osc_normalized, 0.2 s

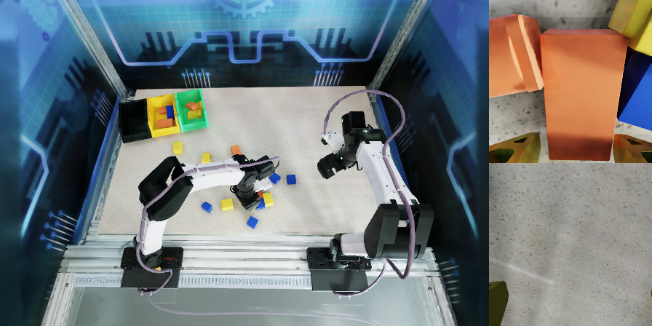R 279 -311 150, 24 -1 -97, 46 -88 12, 88. L 205 -5 24, 1 -1 -100, -83 -55 0, 42. Camera -159 -27 943, 49 3 -87, 1 -100 -3

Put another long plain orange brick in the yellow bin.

[0.000, 0.000, 0.000, 0.000, 0.000, 0.000, -0.90, -0.013, 0.024, -0.009, 0.065, 0.043, 0.011, 0.11]
